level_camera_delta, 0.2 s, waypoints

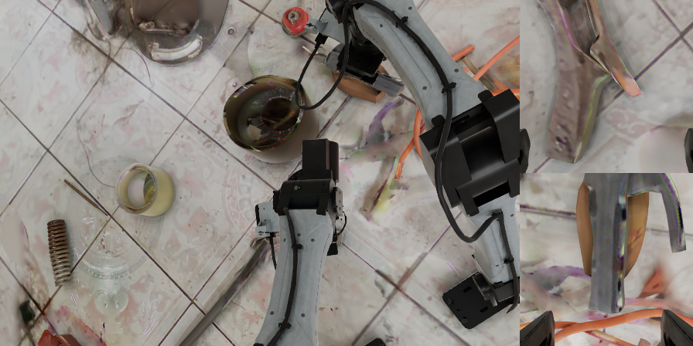R -54 722 334, -8 100 4, 51 0 86, 66. L -189 786 62, -34 94 -2, -13 -2 99, 98. Camera 868, -34 92 19, 94 34 0

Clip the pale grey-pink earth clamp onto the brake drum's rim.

R500500500500500500499 L500500496497500501500
